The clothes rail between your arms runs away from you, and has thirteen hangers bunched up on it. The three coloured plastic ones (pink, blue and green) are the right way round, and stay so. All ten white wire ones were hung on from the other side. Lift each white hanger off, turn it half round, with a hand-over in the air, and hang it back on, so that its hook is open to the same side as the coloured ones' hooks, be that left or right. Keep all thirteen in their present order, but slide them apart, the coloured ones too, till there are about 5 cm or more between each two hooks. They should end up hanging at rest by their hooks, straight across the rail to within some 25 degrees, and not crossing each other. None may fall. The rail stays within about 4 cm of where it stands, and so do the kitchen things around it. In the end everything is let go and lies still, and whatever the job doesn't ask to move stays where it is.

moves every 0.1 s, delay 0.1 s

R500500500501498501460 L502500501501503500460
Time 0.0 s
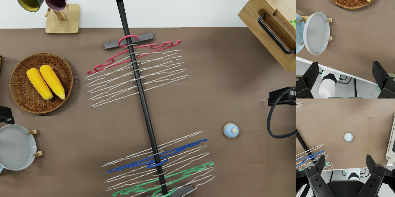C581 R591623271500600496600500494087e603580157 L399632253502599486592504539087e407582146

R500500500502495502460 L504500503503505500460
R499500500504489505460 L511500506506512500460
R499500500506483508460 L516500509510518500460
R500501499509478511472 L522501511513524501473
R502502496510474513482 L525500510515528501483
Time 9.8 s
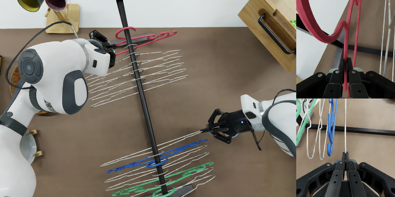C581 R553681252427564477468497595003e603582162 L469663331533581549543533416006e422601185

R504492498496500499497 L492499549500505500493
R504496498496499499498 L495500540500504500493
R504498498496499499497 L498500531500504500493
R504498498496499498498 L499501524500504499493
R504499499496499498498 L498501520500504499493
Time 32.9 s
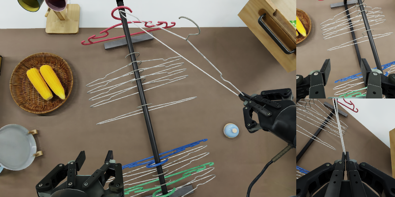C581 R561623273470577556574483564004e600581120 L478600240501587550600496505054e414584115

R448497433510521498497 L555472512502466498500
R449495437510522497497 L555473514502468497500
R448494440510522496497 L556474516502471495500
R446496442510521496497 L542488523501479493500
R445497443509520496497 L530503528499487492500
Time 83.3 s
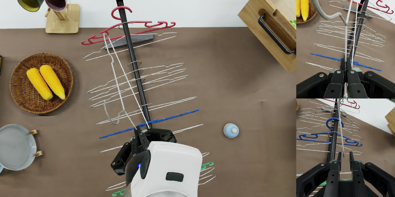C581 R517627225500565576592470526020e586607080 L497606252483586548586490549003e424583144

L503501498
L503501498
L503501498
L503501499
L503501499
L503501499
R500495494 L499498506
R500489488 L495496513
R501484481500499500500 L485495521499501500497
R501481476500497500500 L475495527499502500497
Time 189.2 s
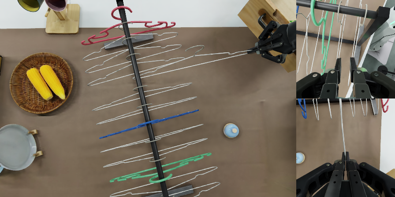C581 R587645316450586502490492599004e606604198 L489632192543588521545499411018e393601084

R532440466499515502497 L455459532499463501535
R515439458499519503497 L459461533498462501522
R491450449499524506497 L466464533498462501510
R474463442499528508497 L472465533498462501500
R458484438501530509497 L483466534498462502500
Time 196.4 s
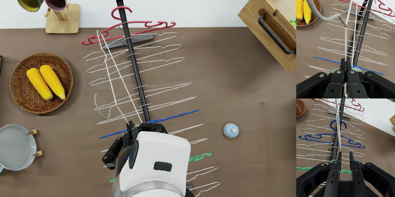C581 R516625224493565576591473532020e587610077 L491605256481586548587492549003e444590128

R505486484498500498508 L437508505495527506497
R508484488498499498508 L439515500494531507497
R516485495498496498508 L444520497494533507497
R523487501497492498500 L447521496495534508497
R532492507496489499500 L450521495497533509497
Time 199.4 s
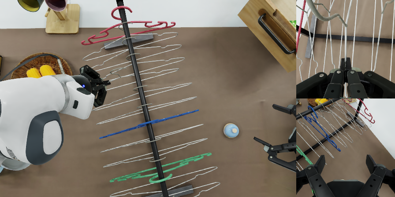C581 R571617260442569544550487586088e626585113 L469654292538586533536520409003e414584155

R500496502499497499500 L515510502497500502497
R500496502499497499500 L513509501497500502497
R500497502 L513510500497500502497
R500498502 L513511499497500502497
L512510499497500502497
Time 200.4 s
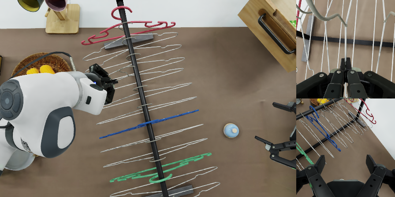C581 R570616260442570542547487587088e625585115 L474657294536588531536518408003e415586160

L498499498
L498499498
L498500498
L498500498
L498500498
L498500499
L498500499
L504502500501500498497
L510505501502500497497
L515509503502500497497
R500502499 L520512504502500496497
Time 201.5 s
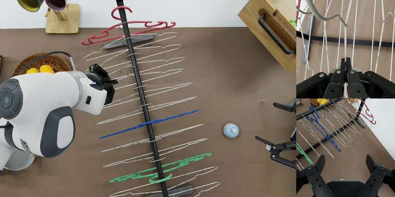C581 R571616260442570542547487587088e625585115 L474657293536588531535518408003e416586160

R500502499 L521516505502500496497
R500502499 L521519506502500496497
L518519506502499497497
L515519505502499497497
L513518504502499497497
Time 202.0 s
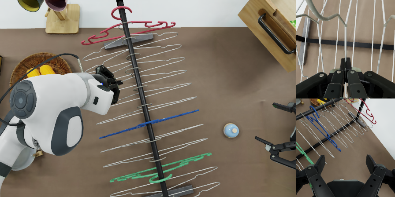C581 R570616260442570542547487587088e625585115 L477662294537588531535518408003e416587162

L511517503502499497497
L510512503502499497497
L509508503502500497497
L509505502502500497497
L509503502502500497497
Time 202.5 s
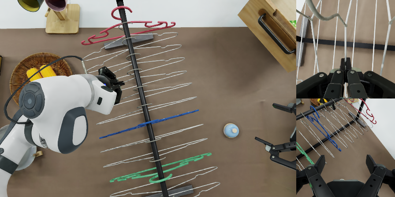C581 R570616260441570542547487587088e625585115 L478666294537588531535518408003e417587164

L509503502502500497497
L509503502502500497497
L508503502502500497497
L505503501
L502502501
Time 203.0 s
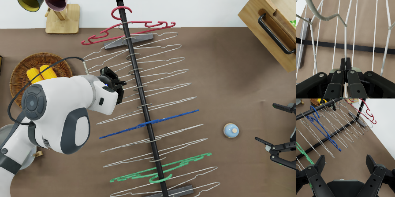C581 R570616260441570542547487587088e625585115 L480667295539586532536518409003e417588164

hold
hold
hold
hold
L499499500500500500514
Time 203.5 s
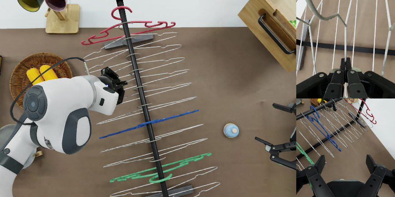C581 R570616260441570542547487587088e625585115 L481667295539586533536518408003e417588164

L499499500500500500514
L499499500500500500514
hold
hold
hold
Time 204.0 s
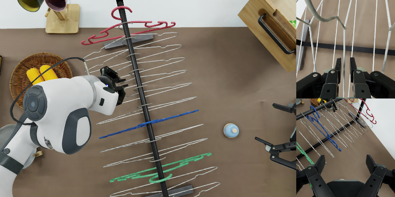C581 R570616260441570542547487587088e625585115 L481667295540586533536519408017e417588164

hold
hold
hold
hold
hold
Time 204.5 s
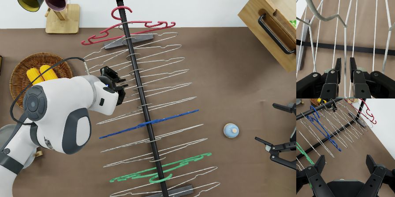C581 R570616260441570542547487587088e625585115 L481667295540586533536519408017e417588164

hold
hold
L496493497
L493487495
L490479491
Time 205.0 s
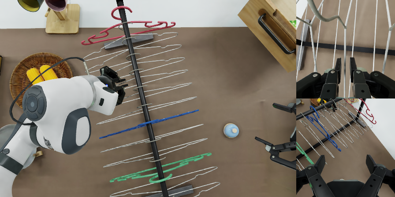C581 R571616260441570542547487587088e625585115 L480666295540586533536519409017e417587164

L487474486
L483466481
L479459478
L471451481498499501500
L465446485497497500500
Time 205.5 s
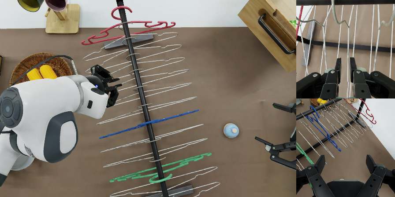C581 R571616260442570542547487587088e625585115 L475654292540585534536520409017e415585157

L459442489497492499540
L456440493497488498540
L458446495496485497540
L461452496495483496540
L469466497495485497540
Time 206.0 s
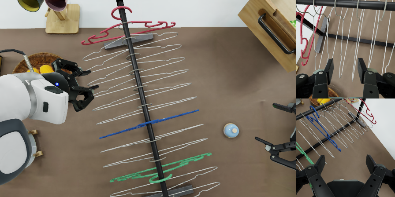C581 R571616260442570542547487587088e625585115 L460632289538584538546519413050e412583147

L476477499495487498531
L486489500496491499519
L493497500496494500507
L496502500497496501500
L497503500497496501500
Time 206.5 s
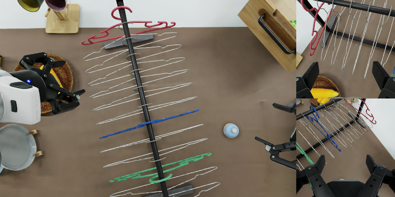C581 R571616260442570542547487587088e625585115 L453623288538583541555515418087e411582143

L497503500497497501500
L497503500497497502500
L497503501498498502500
L498501502
L499500502
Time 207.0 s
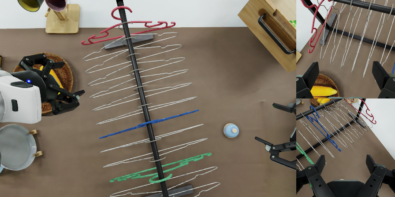C581 R571616260442570542547487587088e625585115 L453624288536584540557514419087e411582143

L500500502
L501501502
L501501502
L501501502
hold
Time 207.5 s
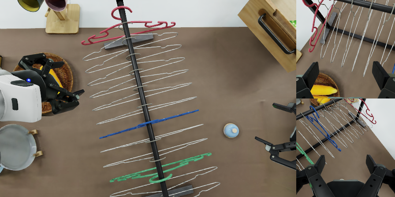C581 R571617260442570542547487587088e625585115 L452624288535585540557514419087e412582144

hold
hold
hold
hold
hold
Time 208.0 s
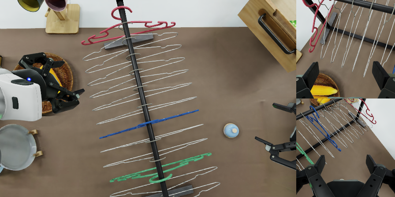C581 R571617260442570542547487587088e625585115 L452624288535585540557514419087e412582144

hold
hold
hold
hold
hold
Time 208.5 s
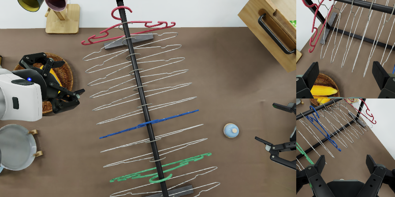C581 R571617260442570542547487587088e625585115 L453624288535585540557514419087e412582144

hold
hold
hold
hold
hold
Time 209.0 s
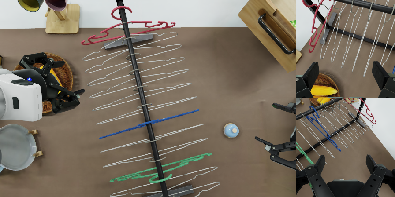C581 R571617260442570542547487587088e625585115 L453624288535585540557514419087e412582144

done
